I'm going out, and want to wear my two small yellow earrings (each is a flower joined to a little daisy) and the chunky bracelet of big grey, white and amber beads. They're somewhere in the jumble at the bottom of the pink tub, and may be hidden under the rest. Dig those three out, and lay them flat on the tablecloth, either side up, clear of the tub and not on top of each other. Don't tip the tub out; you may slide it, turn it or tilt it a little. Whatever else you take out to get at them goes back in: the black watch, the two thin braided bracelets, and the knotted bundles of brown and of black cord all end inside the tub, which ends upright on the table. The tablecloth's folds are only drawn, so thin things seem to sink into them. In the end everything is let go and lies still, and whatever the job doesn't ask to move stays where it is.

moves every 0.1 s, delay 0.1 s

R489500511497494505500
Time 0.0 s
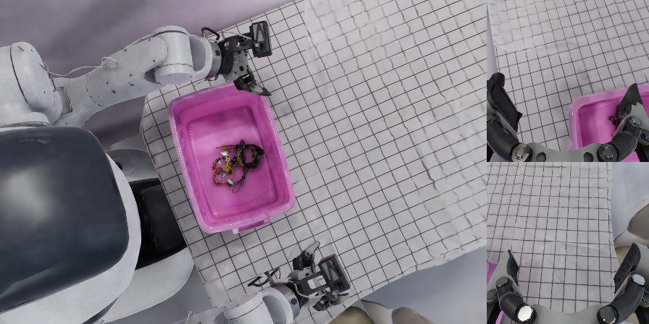C583 R556749222575555536544499410121e442748174 L521750335580559512514501401121e400744310

R478501521494489510500
R487495516496492505500
R487496516496493504500
R478500521494491508500
R480497521496491506500e521496490
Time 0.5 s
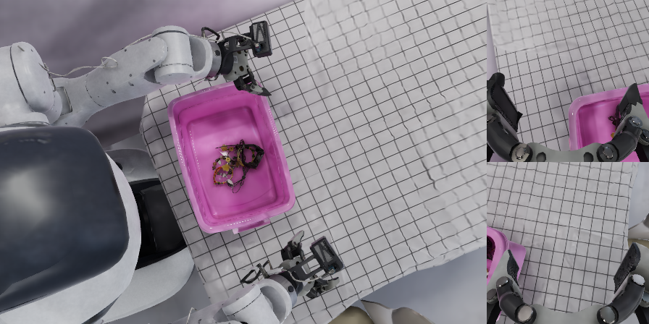C583 R546750230561568541556499417121e448748174 L521750335580559512514501401121e400744310

R481497521496491505460e522495487
R477501520492491505460
R479500522493491504460
R479500523493492504460e555470453
R479502519491492503460e561462457
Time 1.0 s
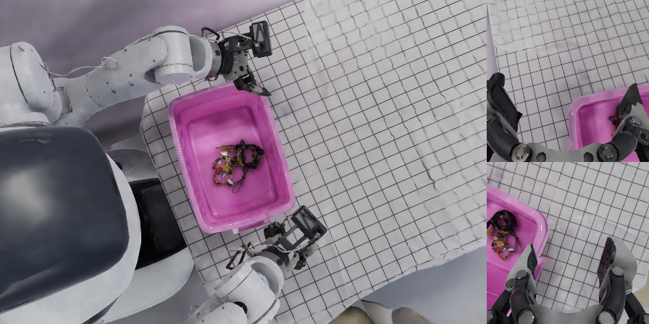C583 R534750243545578544568502427071e461744168 L521750335580559512514501401121e400744310

R479503518490492502470
R488502511494495501485
R488501512494494501495
R480503519494494503500e541468502
R478502522493493502500
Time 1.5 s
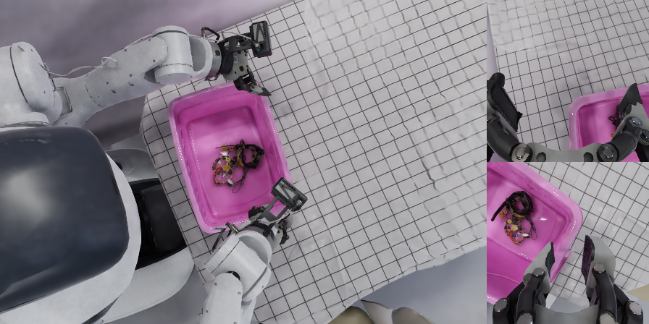C583 R523752253535585540576499435034e484729158 L521750335580559512514501401121e400744310

R489500513495495501500
R486500516495494502500e527477514
R479501522494494504500e532472522
R477500527494492503500
R486499519497494501500
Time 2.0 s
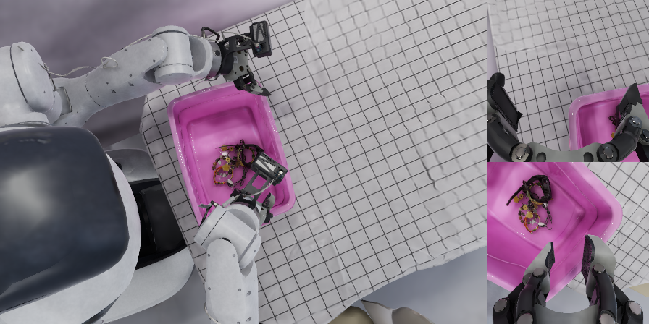C583 R512754262525591533583498444034e500716165 L521750335580559512514501401121e400744310

R484500519496494502500
R477503522494493504500e519477532
R475501527494492504500
R486500518496495501500
R485506517495493503500e508486527
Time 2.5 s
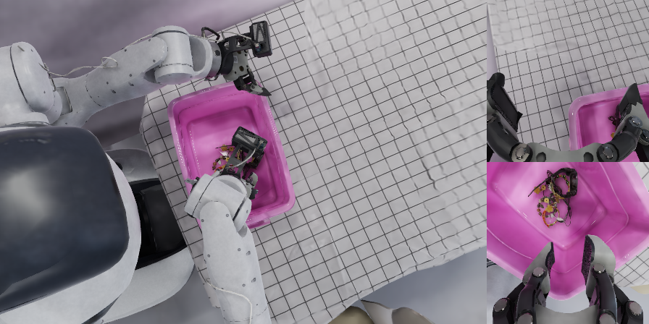C583 R503755272516595528588499453034e507708179 L521750335580559512514501401121e400744310

R479514520492491505500e507486534
R485512519493492503500
R489520512493492502500
R493530507492492502500
R492536505491491503500e499496522
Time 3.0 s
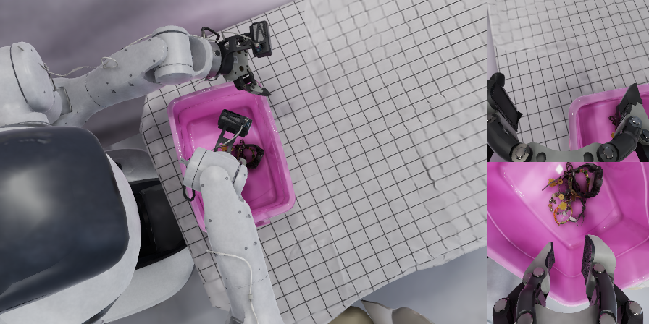C583 R496763279507598517594499466034e509705192 L521750335580559512514501401121e400744310

R494523504495495503500e503488515
R501521502496497500500
R502529501496496500500
R498535500496496501500
R497525500497497501500e499497510
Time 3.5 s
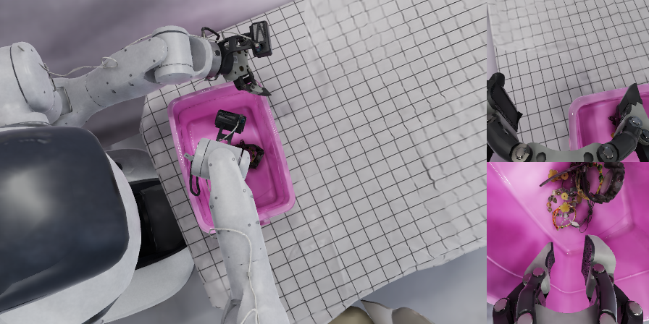C583 R495778280503600508597499475034e508704199 L521750335580559512514501401121e400744310

R497520500e501494508
R502518501
R500518500
R498515500
R497512501
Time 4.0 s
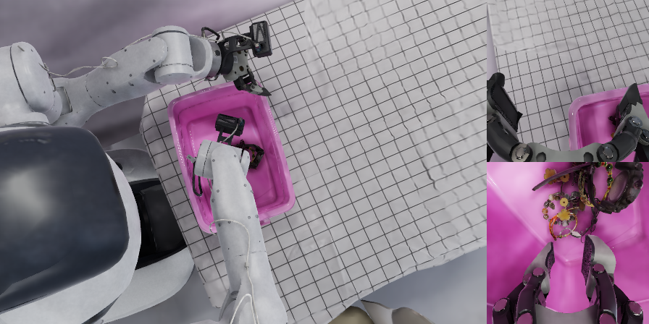C583 R495788280502600507597499477034e507705201 L521750335580559512514501401121e400744310

R498510501e500497505
R498509501e501495505
R501507501
R500506501
R499507501
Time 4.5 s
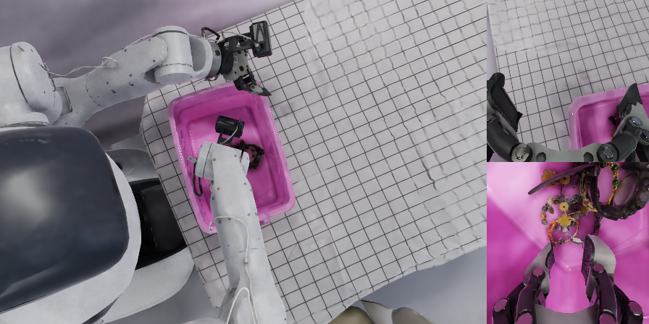C583 R495793280502600506597499477034e507705202 L521750335580559512514501401121e400744310

R498506501
R497503501
R498500501
R498500501
R498500501
R498500501
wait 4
R500504505500500500494
R500508509500500500494
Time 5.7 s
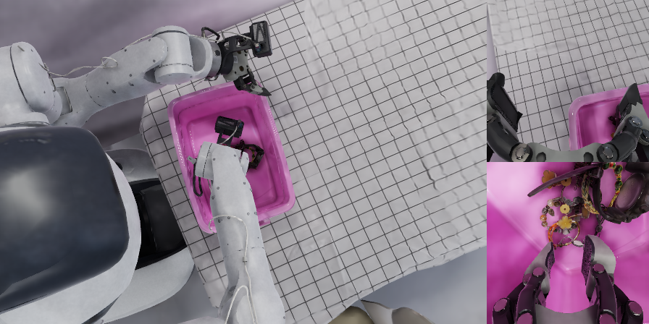C583 R494794281502600507597500477033e506706203 L521750335580559512514501401121e400744310

R500508508
R500507506
R501506506
R501505506
R501505506
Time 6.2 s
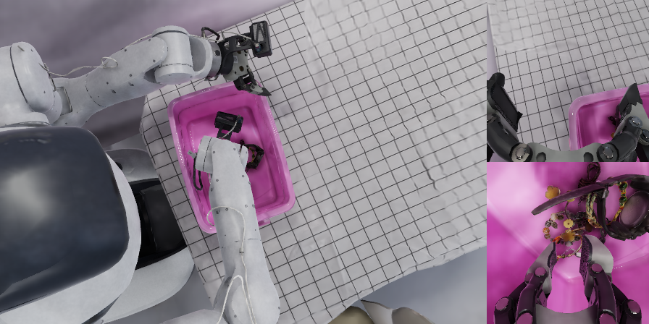C583 R494798284502600507597500477029e504708207 L521750335580559512514501401121e400744310

R501505505
R501504503
R501502501
hold
hold
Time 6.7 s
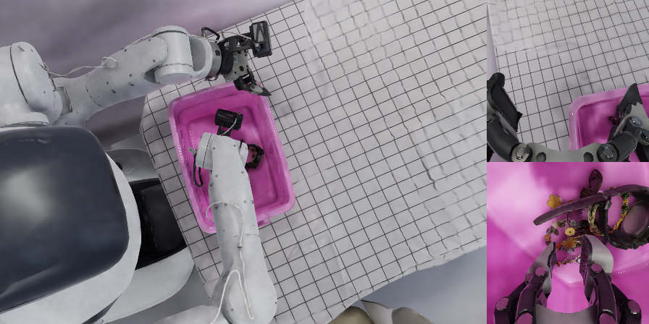C583 R494799286502600507597500477029e503709209 L521750335580559512514501401121e400744310

hold
R500501499500508500500
R499501497501515500500
R498500496501517500500
R499501494501517500500
R499501495501517500500
R499501494501518501500
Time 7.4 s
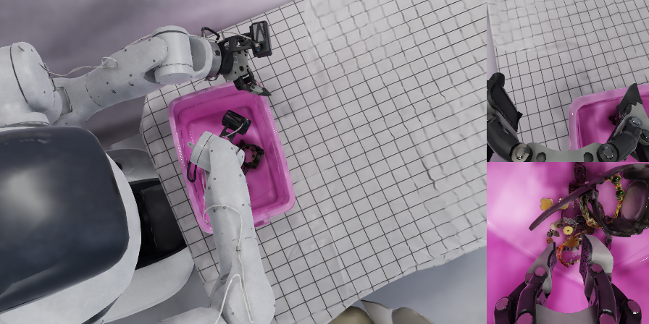C583 R494799285505600507588499453029e502712207 L521750335580559512514501401121e400744310

R500502495501518501500
R500503495501517500500
R499505496501511500500
R499507496500506501500e493513494
R501507495500505501500e492513494
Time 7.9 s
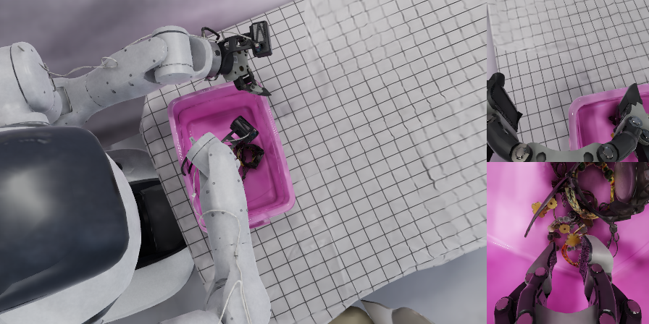C583 R493801284508599508573500432029e500717204 L521750335580559512514501401121e400744310

R500509495500505501500
R501508495499504500500
R502505496
R502502498
hold
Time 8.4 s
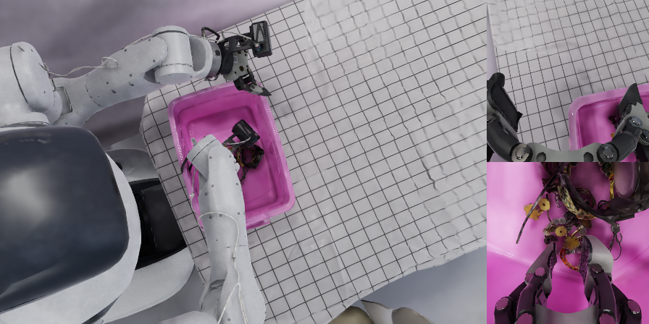C583 R493803283508599507570500428029e498721203 L521750335580559512514501401121e400744310

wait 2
R501501499
R501503499
R501504499
R501504499
R500502500
hold
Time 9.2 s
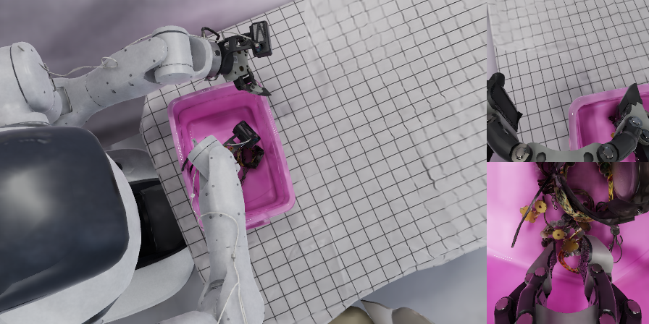C583 R494805283508599507569500428029e497721203 L521750335580559512514501401121e400744310

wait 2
R500501500
R500502500
R500501500500500500471
R500501500500500500471
R499501500500500501482
R499501500500500501482
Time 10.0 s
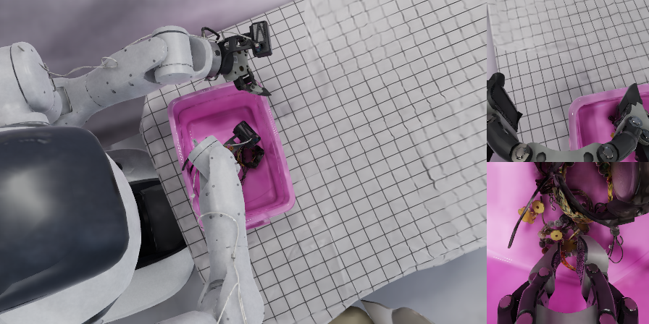C583 R494805283508599507569500428019e497721203 L521750335580559512514501401121e400744310

R499501500500500500482
R499494500
R499487500
R501482500
R503482499
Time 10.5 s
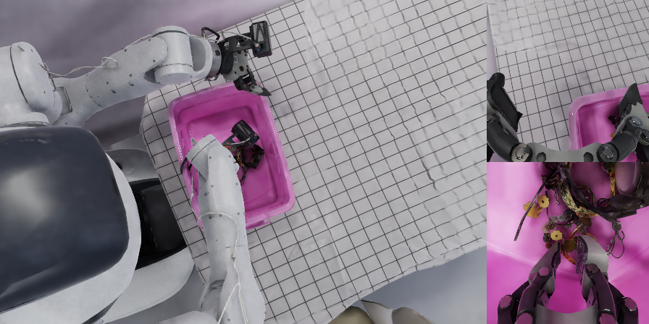C583 R493803283507600507569500428019e498721203 L521750335580559512514501401121e400744310

R503488499e501500496
R503495500e499503497
hold
hold
hold
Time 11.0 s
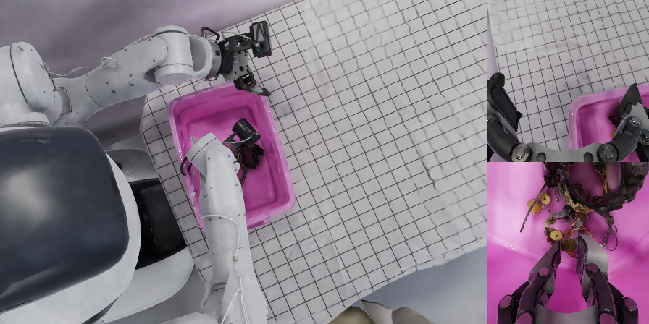C583 R493799283508599507569500428019e499719202 L521750335580559512514501401121e400744310

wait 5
R500476500500497500490
R500453500500494500490
R505441503501492499490
R505442503501492498490
R505442502501491498490
R504441501501490499490e518452501
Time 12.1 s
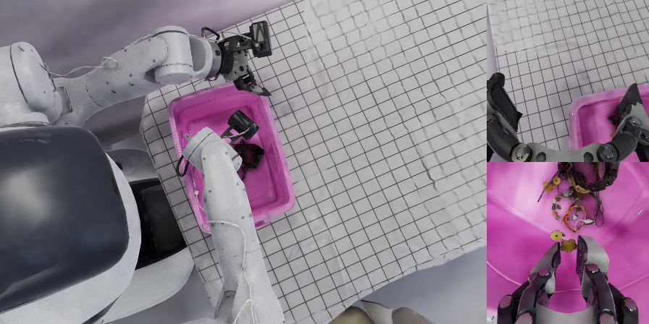C583 R492776282505600507577500437019e507707201 L521750335580559512514501401121e400744310

R515447493501490498490e518452490
R528452485501491497490
R531471478500496498490
R532486477
R529495474e505481471
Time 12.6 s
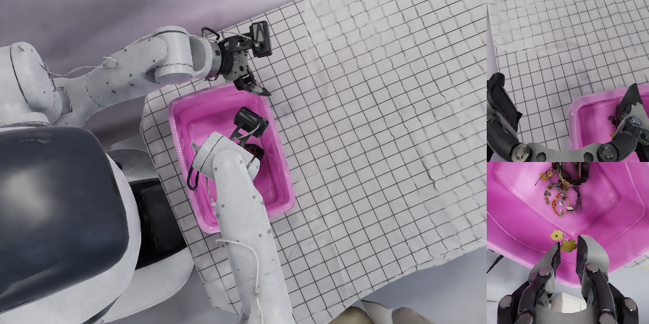C583 R501755276505599509586500448019e513690194 L521750335580559512514501401121e400744310

R519496484e504479482
R522497484
R525499480500499499490
R530500475
R520499484e500483484
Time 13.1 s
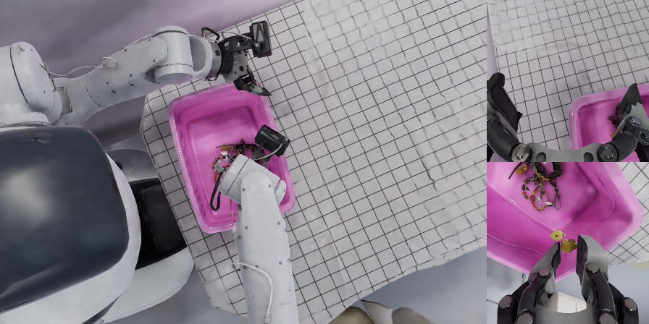C583 R512754266505600509586500449019e514684183 L521750335580559512514501401121e400744310

R519499484e500480485
R528498479500499498490
R532499474
R521499483
R521499484e498488489
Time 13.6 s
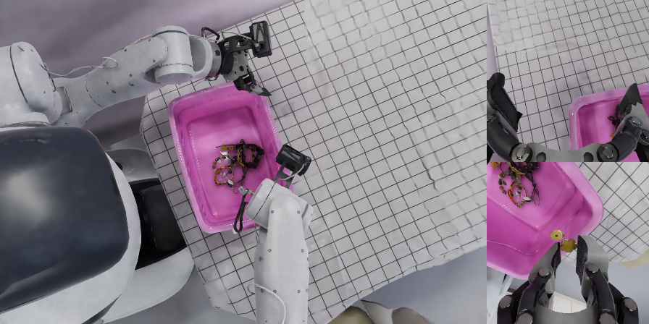C583 R523754256505599509586500450019e514679173 L521750335580559512514501401121e400744310

R525499480e497486486
R533499474499501499490
R521499483
R520499483
R525499479
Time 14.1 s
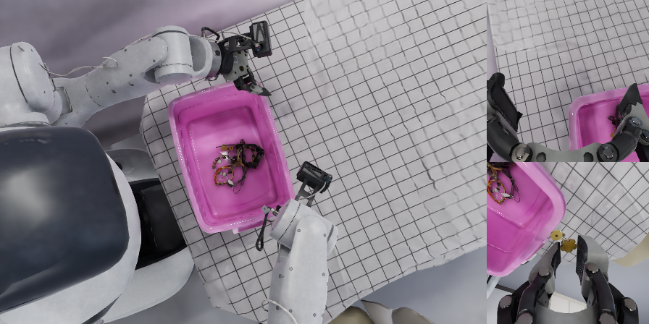C583 R533754248504599509587501450019e512676167 L521750335580559512514501401121e400744310

R532499474
R521499483e497491492
R519504483500500499490e498492494
R524508480
R530510474
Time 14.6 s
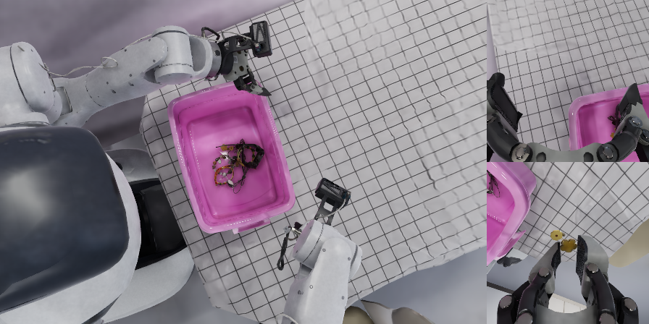C583 R544755238504599509588501452019e511674162 L521750335580559512514501401121e400744310

R518506484
R510518491
R508530494500499500490
R507537491
R503537496
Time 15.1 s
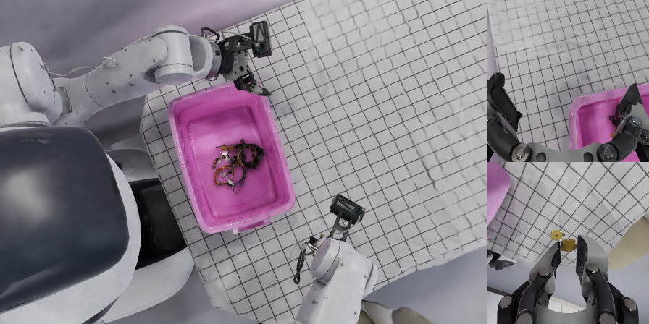C583 R552764231505599510587500451019e510677161 L521750335580559512514501401121e400744310

R500537500499499500490
R498538502
R498525502
R498525501
R500531502
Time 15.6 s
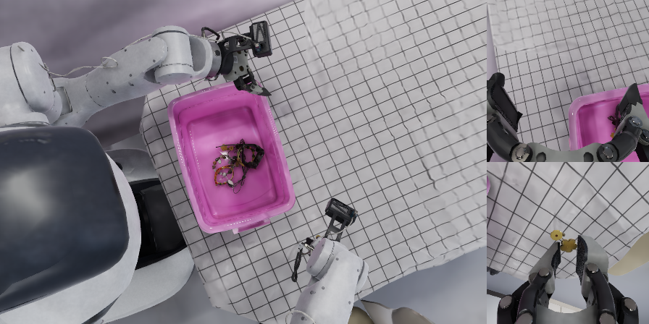C583 R553780230505599509587500451019e511685164 L521750335580559512514501401121e400744310

R497538501
R497525502e499518507
R498523502e498519507
R499526503
R498527502
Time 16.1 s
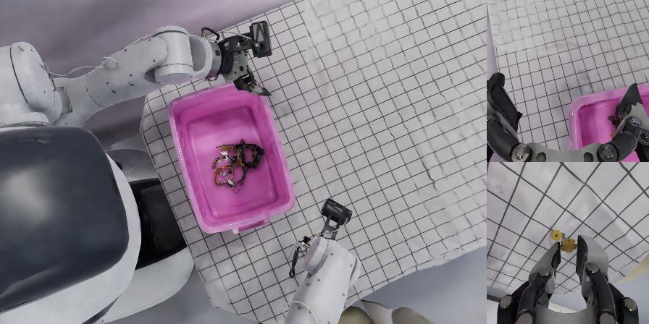C583 R553794230505599509587500452019e511692167 L521750335580559512514501401121e400744310

R498522503
R499517503
R499510502
R499508503
R500509503
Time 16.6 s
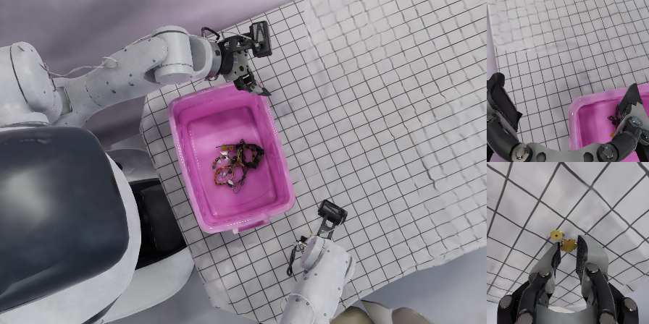C583 R552803230505599509587500451019e510697171 L521750335580559512514501401121e400744310

R499509503
R499508502
R499507503
R499508502
R499508503
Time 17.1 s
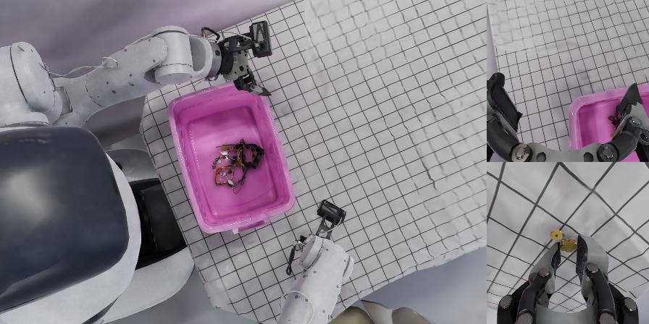C583 R552806230505599509587500451019e510699172 L521750335580559512514501401121e400744310

R499505503
R499502503500498500514
R500500503500498500513
R500500502500499500510
R500500503
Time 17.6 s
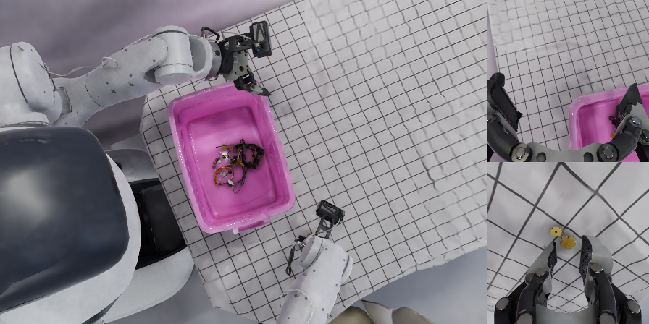C583 R552808230505599509588500452029e510700173 L521750335580559512514501401121e400744310

R500500503
hold
hold
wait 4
R500485500 L498500508500498500500
R500470500 L496500515500496500500
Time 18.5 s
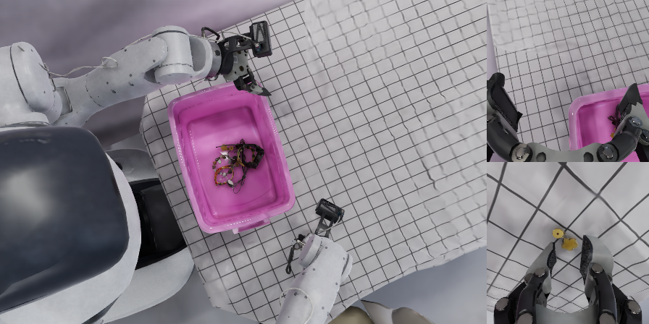C583 R552808231505599509588500453030e510700173 L521750335580559512514501401121e400744310

R503470499 L496500515500496500500
R504470497500498499496 L496501516500496500500
R502466497500495500500 L495501520500496500500
R503461498501493499500 L493501523500495500500
R503474498501496499500e498492487 L495501515500496500500
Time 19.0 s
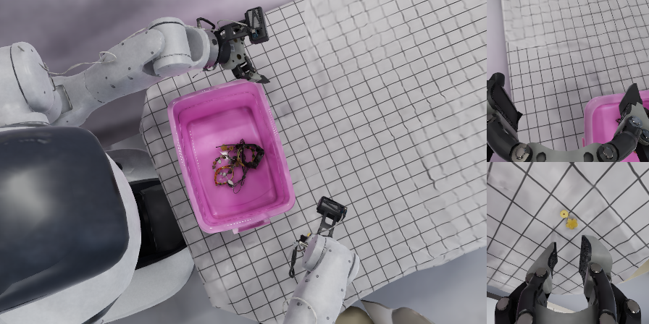C583 R551792231504600509591500459027e511692168 L518749344579559518521500402121e399744311

R502475498501496500500e498494488 L495501514500496500500
R499470498500494501500 L494500519500496500500
R502462498501493499500 L492501523500495500500
R503473499501496499500 L495501515500496500500
R501475499500496500500 L496501511500497500500
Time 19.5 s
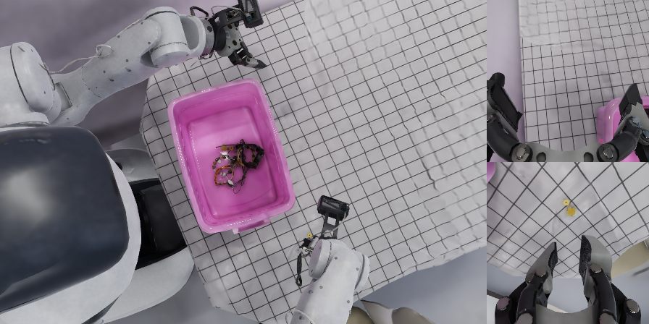C583 R552777231503599510595500469027e510686163 L516749353578558523528500404121e399743312

R498469501500494500500 L495500513500497501500
R500461504501493499500 L494500516500496501500
R500474501501495499500 L496500510
R495479507501493499500 L498500504
R488476513501489500500
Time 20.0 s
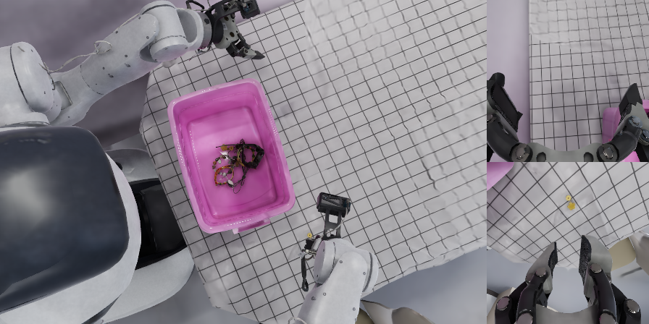C583 R551764233502599510598500480027e510680161 L514749358576559527533501406121e399743313

R490478514501491500500
R489485516501488500500
R485490518500483500500
R481493525501481500500
R478495529501481500500
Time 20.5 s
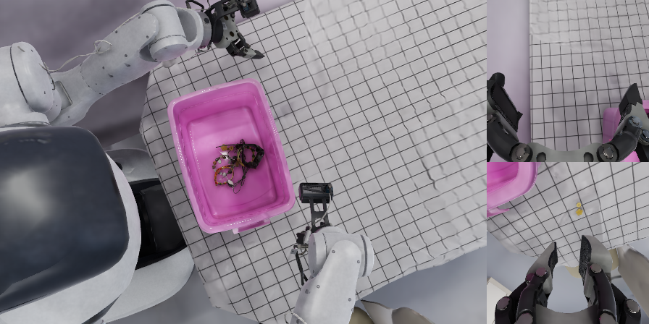C583 R544757240499599512600501504027e511677164 L514749358576559527533501406121e399743313

R484497520501488500500
R484498520501489500500
R481499524500485500500e504493519
R482499522500488500500e504492518
R483499521500488500500
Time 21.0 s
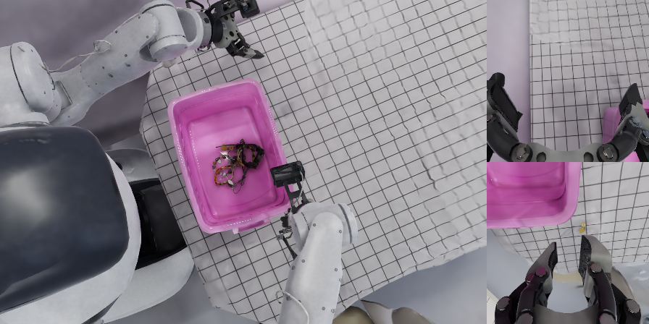C583 R535756252496599512596501528027e513676172 L514749358576559527533501406121e399743313

R479499525501484500500
R483499522501488500500
R482500522501488501500
R479501526500485501500
R482500522500488500500
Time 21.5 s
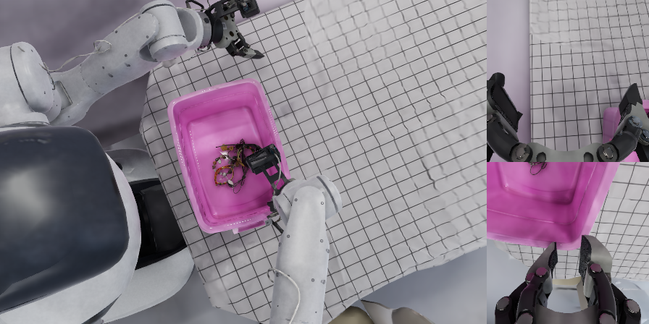C583 R527756263493599511586501550027e515675181 L514749358576559527533501406121e399743313

R482500522501488500500
R479500525501485501500
R481500521501488501500
R482500522501488500500
R480500526500485500500
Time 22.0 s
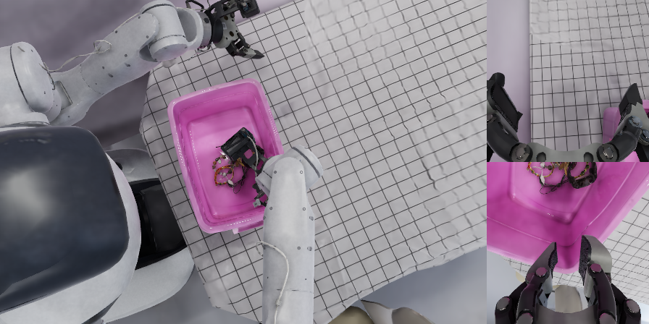C583 R518756274490599510573500569027e515676192 L514749358576559527533501406121e399743313

R481500522500488501500
R481500522501488501500
R480500525501485501500
R481500522501489501500
R484502519501488500500
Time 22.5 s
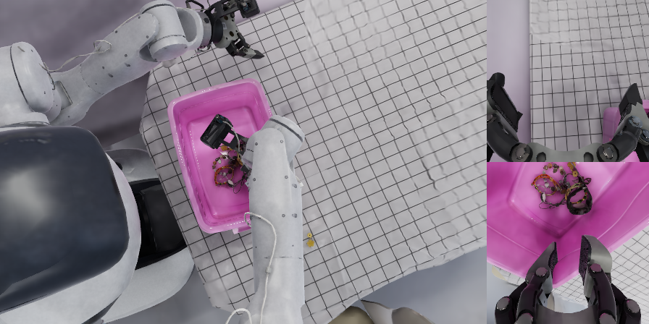C583 R509756285487599508554500584027e512676204 L514749358576559527533501406121e399743313

R484503519500483500500
R485506520499481499500e466431556
R492510518499478496500e458444559
R494520515498476496500e464475551
R494528512498475497500e473502541
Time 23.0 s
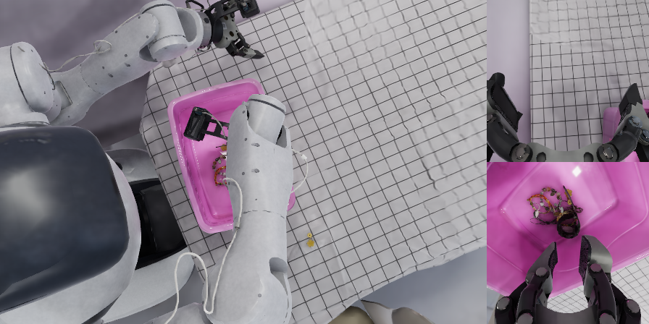C583 R500760295482598506529499596027e504662221 L514749358576559527533501406121e399743313

R496534505498477499500
R497536501499481501500
R497537499500486502500
R496536500500489501500
R496527499500493501500
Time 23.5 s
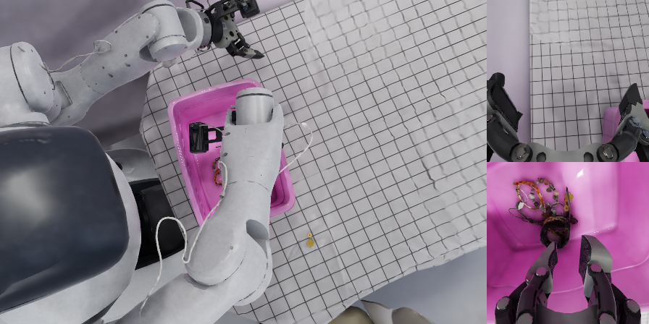C583 R500776297483599499493500600027e497670232 L514749358576559527533501406121e399743313

R497522500
R499520500
R498519500
R497516500
R498512500
